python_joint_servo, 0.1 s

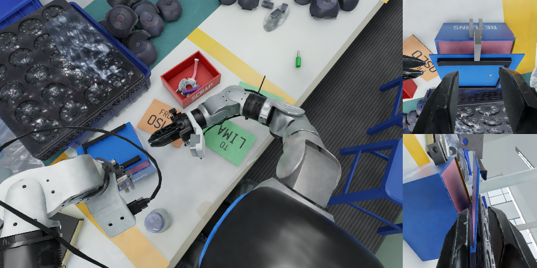R joints -23 -40 20 20 -38 -60 -2, 289 -60 114, 43 90 0, 26 -12 96, 15. L joints -124 46 -101 21 -6 -72 -68, 280 54 198, 14 -6 -99, 43 90 0, 34. Camera 102 10 690, 18 -25 -95, -82 -57 0
right.servo_j([-0.394, -0.696, 0.345, 0.353, -0.660, -1.045, -0.043])
right.gripper.move(0.015)
left.servo_j([-2.169, 0.806, -1.768, 0.363, -0.111, -1.263, -1.181])
left.gripper.move(0.034)

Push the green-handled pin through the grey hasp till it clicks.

right.gripper.move(0.016)
left.servo_j([-2.150, 0.811, -1.757, 0.351, -0.083, -1.247, -1.164])
